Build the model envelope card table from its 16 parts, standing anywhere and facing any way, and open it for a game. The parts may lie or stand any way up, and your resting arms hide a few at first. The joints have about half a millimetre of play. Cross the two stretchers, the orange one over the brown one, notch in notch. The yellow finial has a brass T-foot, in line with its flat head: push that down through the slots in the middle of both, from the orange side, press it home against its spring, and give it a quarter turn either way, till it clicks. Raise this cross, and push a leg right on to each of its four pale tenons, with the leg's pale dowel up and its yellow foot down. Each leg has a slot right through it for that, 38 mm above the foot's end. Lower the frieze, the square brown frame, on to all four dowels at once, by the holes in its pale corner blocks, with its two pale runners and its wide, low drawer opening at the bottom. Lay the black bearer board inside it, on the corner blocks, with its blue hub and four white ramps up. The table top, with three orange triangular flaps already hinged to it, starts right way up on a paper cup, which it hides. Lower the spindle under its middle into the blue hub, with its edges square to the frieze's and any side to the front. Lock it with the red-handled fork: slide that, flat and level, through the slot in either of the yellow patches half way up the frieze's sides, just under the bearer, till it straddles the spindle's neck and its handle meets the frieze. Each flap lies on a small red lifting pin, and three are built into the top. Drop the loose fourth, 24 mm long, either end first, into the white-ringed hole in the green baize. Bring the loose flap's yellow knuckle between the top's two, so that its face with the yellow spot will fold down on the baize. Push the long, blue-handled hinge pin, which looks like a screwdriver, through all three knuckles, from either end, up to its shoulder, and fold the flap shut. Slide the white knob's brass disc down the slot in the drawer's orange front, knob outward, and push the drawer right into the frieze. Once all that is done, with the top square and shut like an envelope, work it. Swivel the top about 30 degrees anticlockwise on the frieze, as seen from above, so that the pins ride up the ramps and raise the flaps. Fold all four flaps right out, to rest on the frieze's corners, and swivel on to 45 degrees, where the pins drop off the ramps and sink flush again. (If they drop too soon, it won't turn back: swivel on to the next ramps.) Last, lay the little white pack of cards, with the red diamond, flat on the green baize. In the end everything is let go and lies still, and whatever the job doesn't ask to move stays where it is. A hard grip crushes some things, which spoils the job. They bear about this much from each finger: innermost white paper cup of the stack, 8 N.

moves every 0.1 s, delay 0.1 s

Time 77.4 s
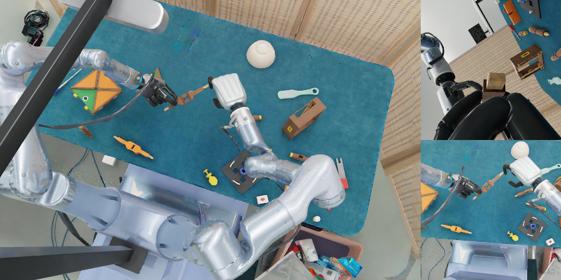C573 R505744364439577520473456586030e561676278 L474757359591511460512585551019e397658343

R490500495499497501500 L515497505
R489501495499497501500 L515497506499499497490
L509502499
L506503499
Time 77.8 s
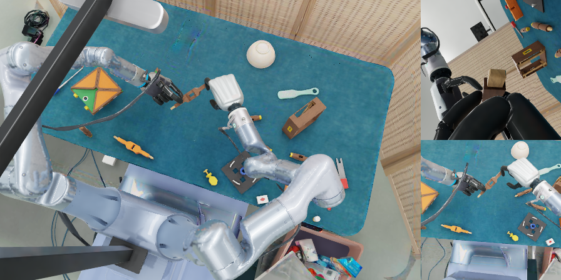C573 R502744363438576517471457585030e561676278 L479757361591508460514586550019e399660344

L504501499
L503499500
L502499500
hold
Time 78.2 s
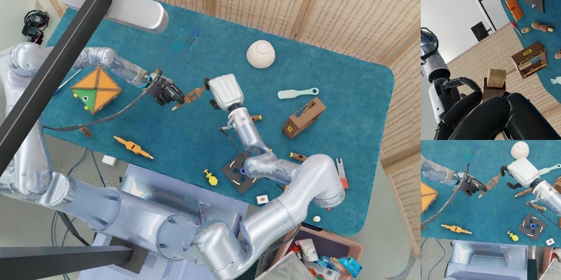C573 R502744363438576517471457585030e560676279 L480757361591508460514586549019e400661344

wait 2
R496503505500495495500
R492505509500491492500
R492505509500491491500
R495506507500493492500
R495506505500494494500
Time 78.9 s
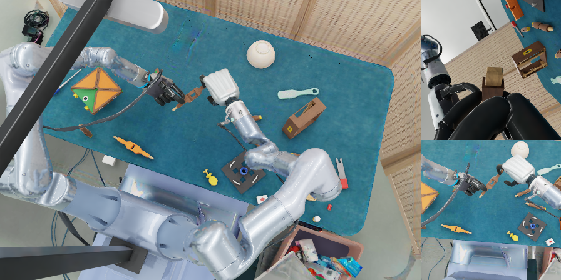C573 R499745367444582511457460581030e558674282 L480757361591508460514586549019e400661344

R496507503500495495500
R496508502499495495500
R496509502499495495500
R496509502499495494500
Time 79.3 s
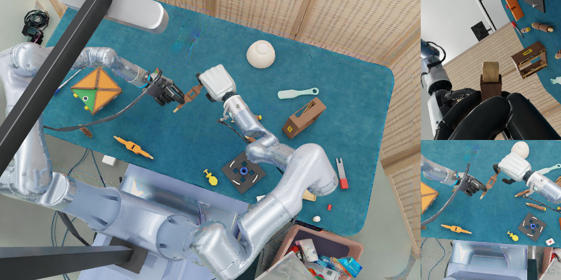C573 R497745369449585509450462578030e556673284 L480757361591508460514586549019e400661344

R496509500498496495500
R498508498498497497500
R499508496
R500507496
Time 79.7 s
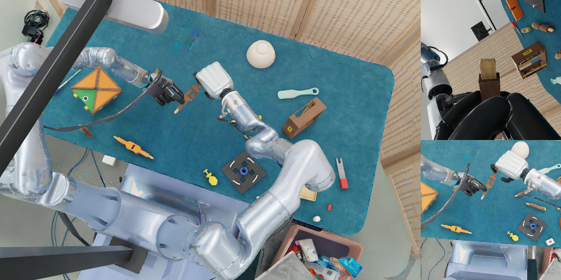C573 R496746371451587507446463576030e555672286 L480757361591508460514586549019e400661344

R500507496
R500507496
R500507496
R500507496
R500507496
R500506496
R500506496
R500506496
R500506496
R500506496
R500506496498500499470
R500506496498500499470
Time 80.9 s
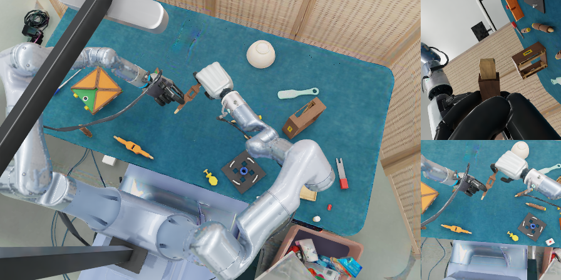C573 R496747370452588506445465576007e555673286 L481756361591507460515586549019e400661344

R500503498499500500495 L497503499
L495504498
L496504498
L497502499
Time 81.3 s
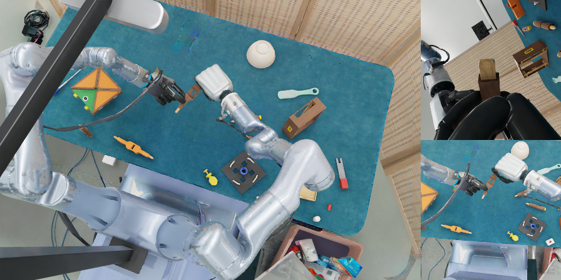C573 R496748369452588505445466576000e555673286 L480757361592508460514586550019e400661344

L499501499
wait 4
R500499500500500500533
R500499500500500500533
R500500500500500500522
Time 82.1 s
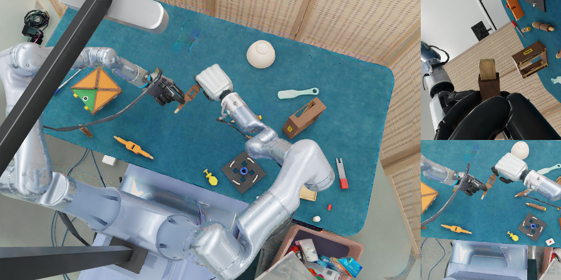C573 R496748369452588505445465576024e555673286 L480757361592508461513586550019e400661344

R500500500500500500506 L501500498
L501500498
L501500498
L501499498
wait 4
R506496494500506505500
R512492487500512511500
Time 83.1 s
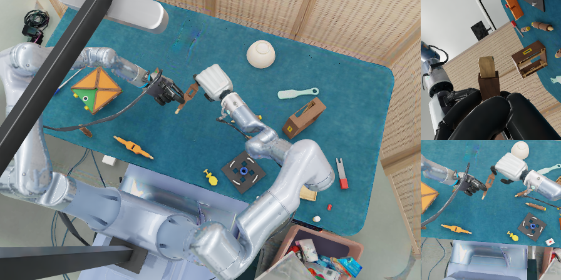C573 R497747369451587507448464577027e556673284 L480757361591508460514586549019e400661344

R515490484499515515500 L499501501
R514490483499514515500 L498501506
R521490483499509508500 L498501505
R528491482498505502500 L498501503
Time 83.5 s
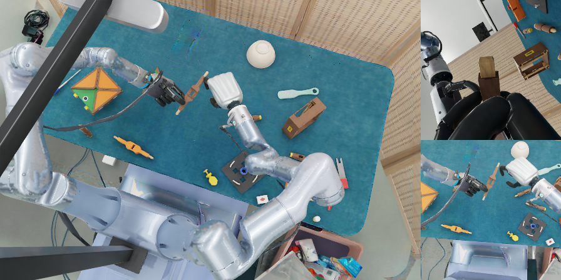C573 R503744362438577516469458585028e561674277 L480757360591508460514586549019e400661344

R532491482498503499500 L499501502
R532492481497503498500
R532493481496503497500
R532492481496503496500
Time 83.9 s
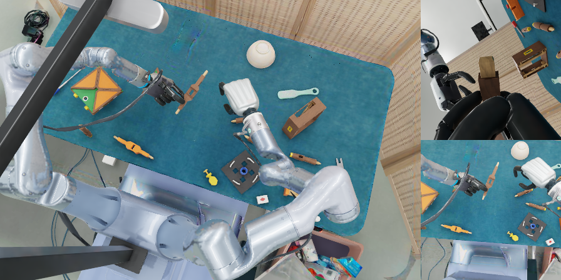C573 R516740355440579516473462588028e564666268 L480757361591508460514586549019e400661344

R522496487498502497500
R522495487498502497500
R525493483496503498500
R533491481496504496500
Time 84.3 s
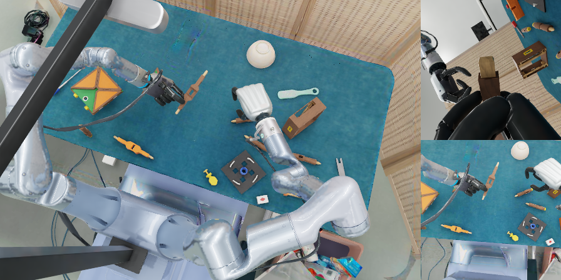C573 R525737350443581515475466591028e564659261 L480757361591508460514586549019e400661344

R521495487497502497500
R521494487497502497500
R526492483496503497500
R534490480495504495500
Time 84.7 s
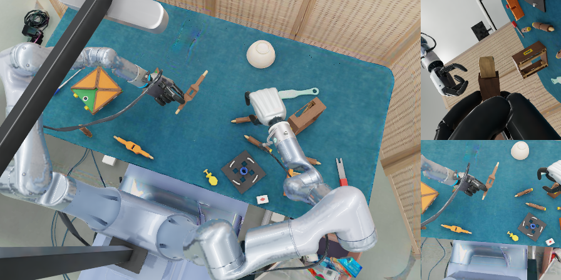C573 R535733344447584513477471593028e562651255 L480757361591508460514586549019e400661344

R522494487496503496500
R522494488497503496500
R525492483495503497500
R532489480495504495500
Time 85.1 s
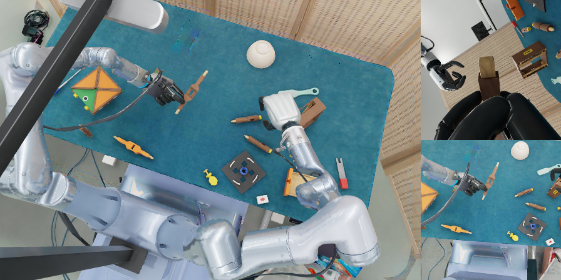C573 R544730338450586510480478595028e559643250 L480757361591508460514586549019e400661344

R523493488497503496500
R522493487496504496500
R526491483495504496500
R533487481495504494500
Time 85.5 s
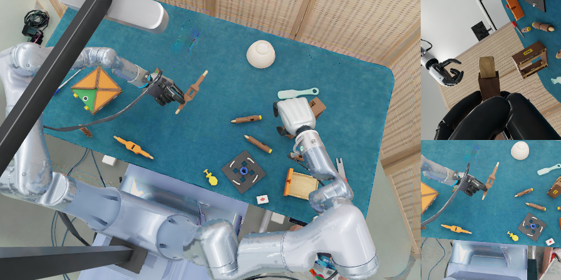C573 R553726332455589507484484597028e555637246 L480757361591508460514586549019e400661344

R522492488497503496500
R521491489497503496500
R524489484495504496500
R533486482494505494500
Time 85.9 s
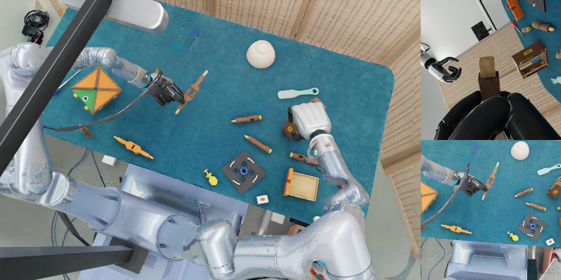C573 R563722326459591504488491599028e550633243 L480757361591508460514586549019e400661344

R522491488496503495500
R522491488496503495500
R524489484494504496500
R532486481494505493500
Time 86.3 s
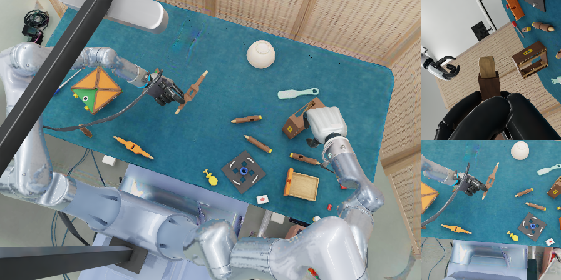C573 R572718320464593499494499600028e546629241 L480757361591508460514586549019e400661344

R522491488496503495500
R521491488496504496500
R525488484494505495500
R529486483494505493500
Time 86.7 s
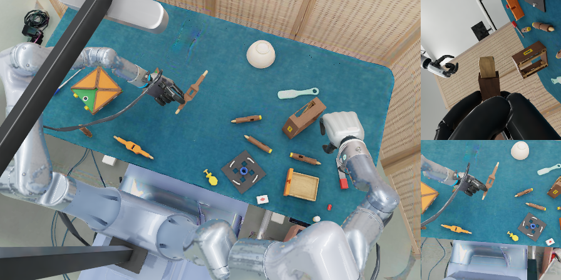C573 R581714314469595494500506600028e543627239 L480757361591508460514586549019e400661344

R521490489496503495500
R516492490496503496500
R515493490495503496500
R515493492496503496500
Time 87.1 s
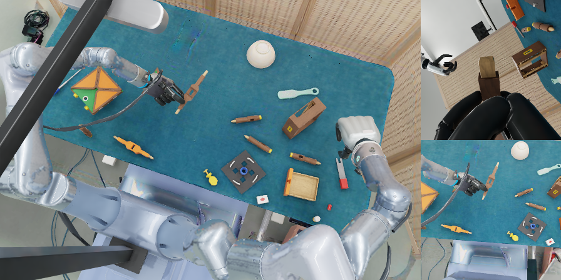C573 R588711310475596489506513599028e541626238 L480757361591508460514586549019e400661344

R512494493497502497500
R510495494498502498500
R508496495498502498500
R506497496498502498500
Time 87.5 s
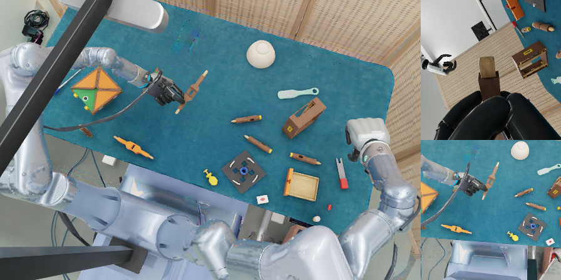C573 R592709307477596486509516598028e541626238 L480757361591508460514586549019e400661344

R506497496
R507497496498501498500
R507498495
R504498497
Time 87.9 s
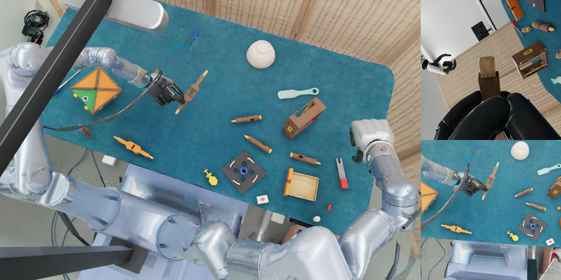C573 R595708306479597484511518598028e541625238 L480757361591508460514586549019e400661344

R501500498
hold
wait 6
L500500501499500500490e501502500
L499500502498500501490e502503501
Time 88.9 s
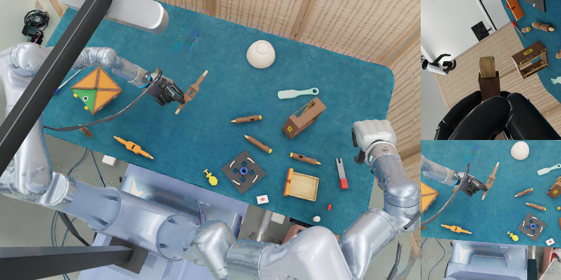C573 R595708306479597484511518598028e541625238 L480757361591508460514586549019e401661344

L499500504496500502490e504504501
L499500506495500502490e507506502
L501497507494500502490e509507502
L500496506492500502490e511509502
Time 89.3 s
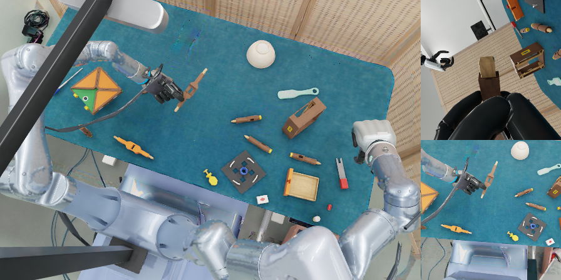C573 R595708306479597484511518598028e541625238 L479757364591508460511589543019e403664345

L501492505491500502490e512510502
L502489502490500502490e513510501
L503484500490501501490e514511501
L504481498490502500490e515512501
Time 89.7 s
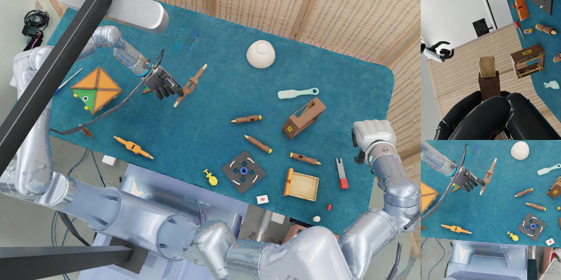C573 R595708306479597484511518598028e541625238 L479753366591506460508594532019e407668346

L504478496490502499490e515512500
L504475492490503499490e514512500
L504473489491504498490e514512499
L504473488492504498490e513511499
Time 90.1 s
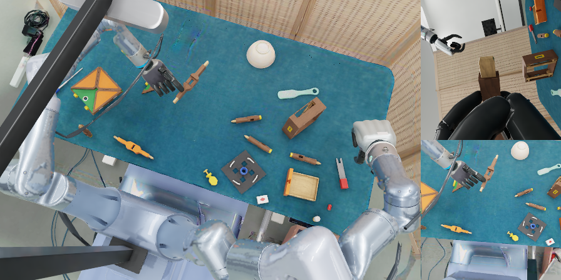C573 R595708306479597484511518598028e541625238 L480743364590499456510598519019e413672345

L503475487493505498490e512510498
L502477487494505498490e511510498
L501481487495504498490e508507498
L500486490496503499490e505503499
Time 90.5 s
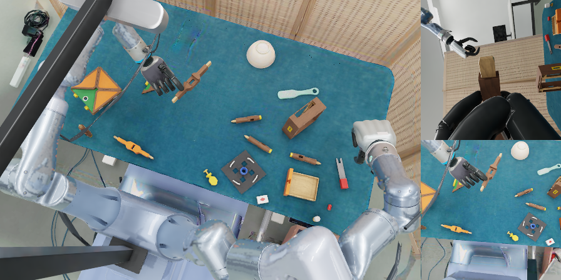C573 R595708306479597484511518598028e541625238 L480734359587493452513599510019e417675345

L500490494e504503499
L501496496e503502499
L501497499
L501498501
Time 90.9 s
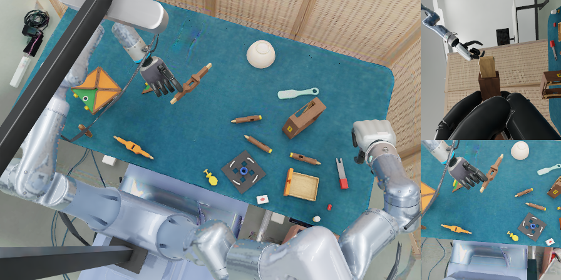C573 R595708306479597484511518598028e541625238 L480732358587492451513599508019e417676345

L501498500
L501499499
L501499499
hold
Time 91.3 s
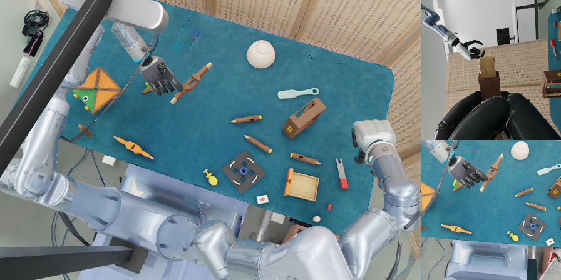C573 R595708306479597484511518598028e540625238 L480732358587492451514599508019e417675345

hold
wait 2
R486503505502495501500 L501506498504500499490
R486503505502495501500 L499509494506500499490
R478505507503493503500 L497512494510498500490
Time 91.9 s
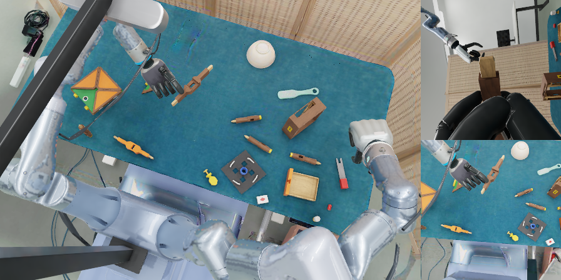C573 R591709307479596485507517598028e540625237 L481734356586493450515598511019e414669345

R479504508504491501500 L497514495511497500490
R469506510504490503500 L497517493512497499490
R467507511504490503500 L497520492513497499490
R464507512505489503500 L497523489513498500490
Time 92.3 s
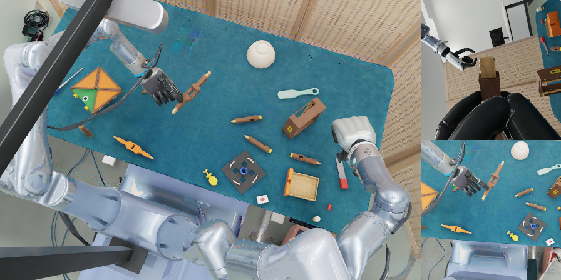C573 R581711310479597487492512599028e540625237 L480742351588500452515595526019e406656343

R477504508503493502500 L498514495509498500490
R477505507502494502500 L498513495509498499490
R472506510504491502500 L498519492511498499490
R464508512504489503500 L496523487512498500490
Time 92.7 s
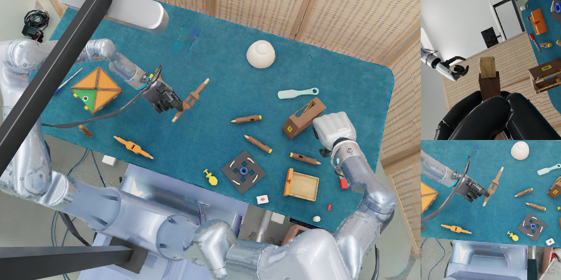C573 R571714314478597489480506598028e540625237 L479749347589505454515591540019e403652341

R477506508502494503500 L498514494508499500490
R476506508502494502500 L498512495508499499490
R471507511504491501500 L499516493511498499490
R463509512504490503500 L497520487512498500490
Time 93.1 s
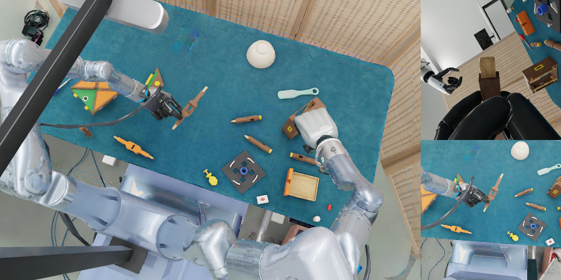C573 R560716318478597491469502595028e541626238 L478756344590511458514585551019e403651341

R476506508502494503500 L499512494508499500490
R477506508502494502500 L500504499503500500490
R472507511503492502500 L501500502
R463509513503490503500
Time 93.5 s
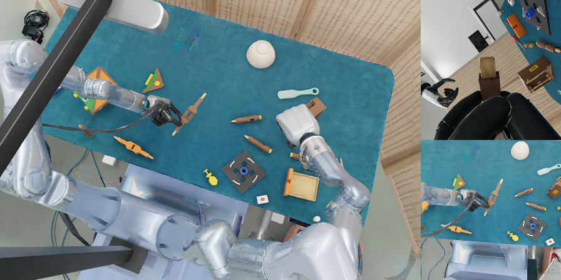C573 R550719321475597492460497592028e544627240 L478759342590514459514581557019e404652341

R476505509502494502500
R476505509502494502500
R472508511503492501500
R463509513504490503500
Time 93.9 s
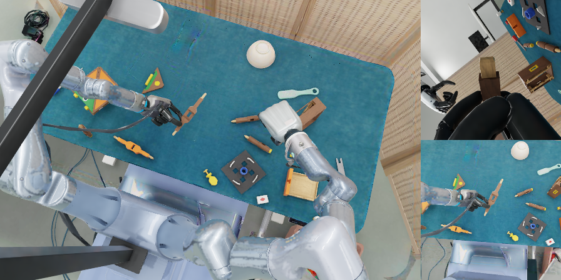C573 R539722325475597493451493587028e547630243 L478759342590514459514581557019e404652341

R476506508502494502500
R477506509502495502500
R472508512503493501500
R463510513503491503500
